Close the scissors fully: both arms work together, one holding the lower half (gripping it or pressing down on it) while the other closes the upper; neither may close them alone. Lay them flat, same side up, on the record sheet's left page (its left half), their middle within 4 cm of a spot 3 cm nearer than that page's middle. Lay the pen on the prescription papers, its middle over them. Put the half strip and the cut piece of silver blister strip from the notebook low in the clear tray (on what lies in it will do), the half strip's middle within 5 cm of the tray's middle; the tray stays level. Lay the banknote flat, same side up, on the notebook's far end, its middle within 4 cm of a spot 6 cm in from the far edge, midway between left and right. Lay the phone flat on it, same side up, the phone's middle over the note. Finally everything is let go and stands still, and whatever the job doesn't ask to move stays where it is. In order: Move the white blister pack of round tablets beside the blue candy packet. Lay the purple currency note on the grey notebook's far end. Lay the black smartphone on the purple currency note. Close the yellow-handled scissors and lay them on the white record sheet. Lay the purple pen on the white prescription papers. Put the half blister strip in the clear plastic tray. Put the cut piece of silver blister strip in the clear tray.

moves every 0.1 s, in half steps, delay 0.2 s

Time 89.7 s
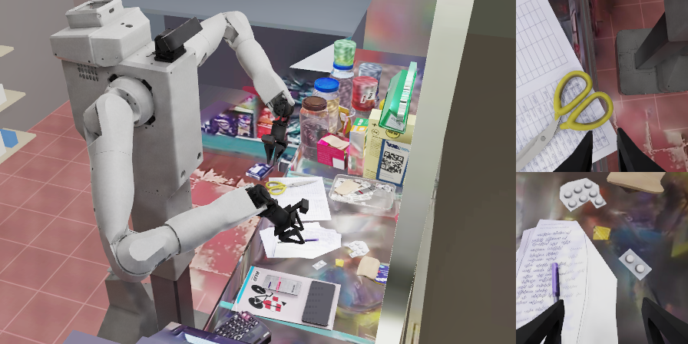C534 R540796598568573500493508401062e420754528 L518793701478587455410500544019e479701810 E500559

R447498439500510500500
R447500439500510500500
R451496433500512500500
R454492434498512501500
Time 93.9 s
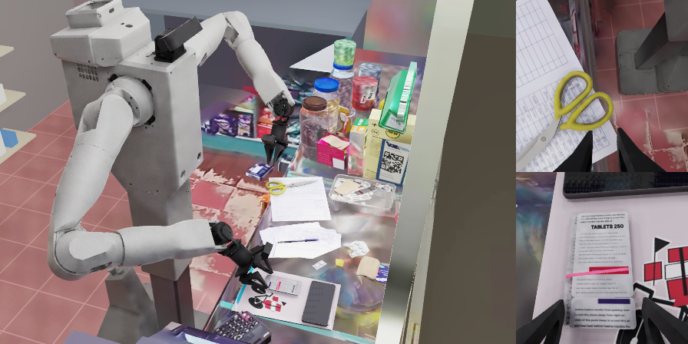C534 R514810563569571485471508405062e386742518 L518793701478587455410500544019e479701810 E500559

hold
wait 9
R500498500500502500495
R500498500500502500495
R500498500501500502492
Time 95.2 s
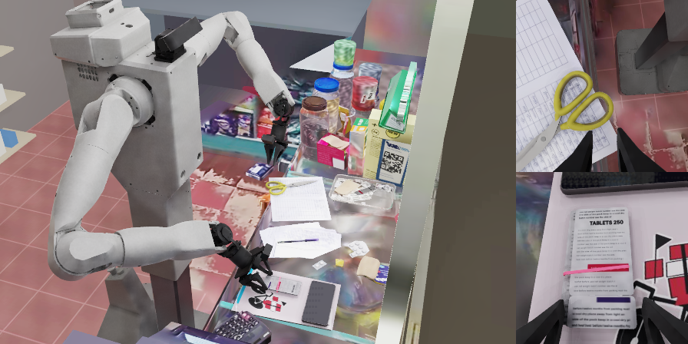C534 R513811564569571485471508405060e386742518 L518793701478587455410500544019e479701810 E500559

R500496500500500500492
R501496497500500500492
R499498498500500500492
R501496497500500500495
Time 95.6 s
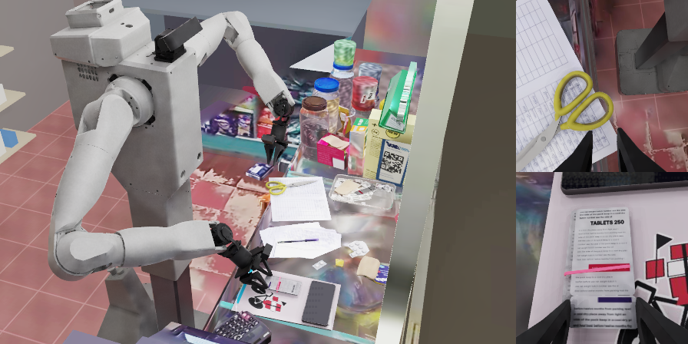C534 R513811564569571485471508405051e386742519 L518793701478587455410500544019e479701810 E500559

R500498500500500500495
R500488500500500500506
R500480500
R500478500
